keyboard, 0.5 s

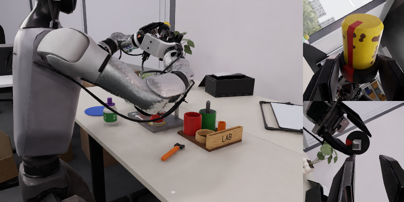R 48 39 846, -11 -41 90, 37 -86 -35, 28. L 43 23 914, 78 -30 -55, -47 -86 -20, 42. Camera 327, 0 29 96, 100 0 0

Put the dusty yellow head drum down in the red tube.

R> a1 f1 x1 L> d3 f1 k1 j1 x41
